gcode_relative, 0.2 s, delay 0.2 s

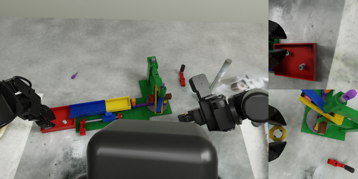R 392 -169 97, 44 20 -88, 40 -91 -1, 35. L 354 358 86, 6 -25 -97, 98 21 0, 23. Camera -20 18 833, 59 2 -81, 4 -100 0

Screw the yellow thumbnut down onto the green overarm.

T1 G91 G1 X0.6 Y-0.1 Z38.3 A0.0 B0.0 C0.0 S23.7
T2 G91 G1 X0.0 Y0.0 Z0.0 A0.0 B0.0 C0.0 S23.6
